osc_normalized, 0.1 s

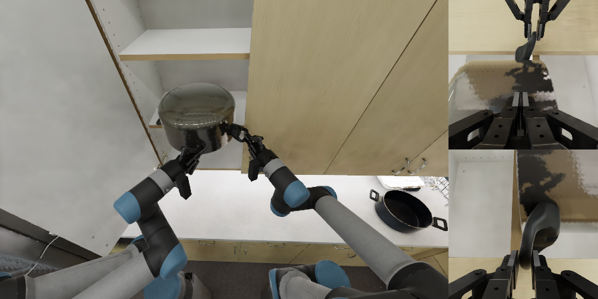R 438 -36 659, 91 41 -1, 0 0 100, 13. L 351 143 695, 77 -63 -6, -6 3 -100, 1. Camera -83 62 1161, 68 0 -73, -3 -100 -2

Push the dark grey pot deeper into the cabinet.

[0.004, 0.023, 0.001, 0.000, 0.000, 0.000, 0.99, 0.024, 0.028, 0.009, 0.009, 0.008, 0.024, 1.00]
